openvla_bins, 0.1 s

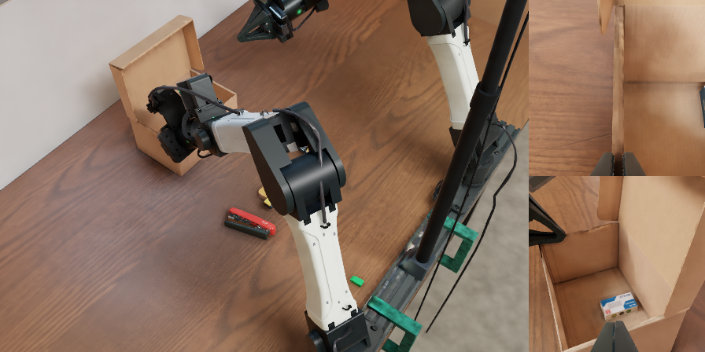R -45 -292 1203, -82 56 -9, -51 -66 55, 0. L -199 -78 1158, -61 2 79, 62 -61 49, 5. Camera 956, 0 -63 -78

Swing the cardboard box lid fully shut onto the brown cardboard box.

128 128 128 128 128 128 0 126 129 128 128 136 139 0
